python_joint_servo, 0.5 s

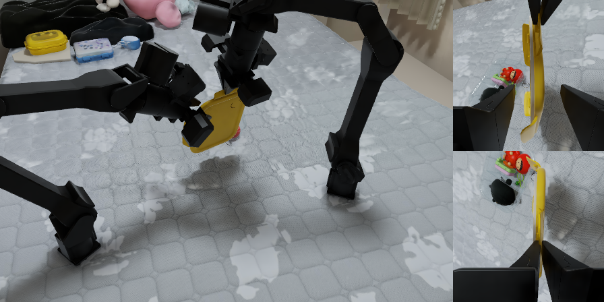R joints 19 84 93 -84 18 141, 144 -57 256, 38 13 -92, -87 -28 -40, 1. L joints -15 59 45 -19 -8 17, 140 4 213, 42 -73 -54, -90 -28 -32, 44. Camera -574 164 680, 75 -23 -62, -29 -96 0
right.servo_j([0.325, 1.467, 1.628, -1.468, 0.319, 2.457])
right.gripper.move(0.001)
left.servo_j([-0.260, 1.022, 0.786, -0.336, -0.139, 0.301])
left.gripper.move(0.044)

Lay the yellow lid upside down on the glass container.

right.servo_j([0.327, 1.468, 1.627, -1.470, 0.318, 2.457])
right.gripper.move(0.000)
left.servo_j([-0.259, 1.022, 0.786, -0.336, -0.141, 0.301])
left.gripper.move(0.000)
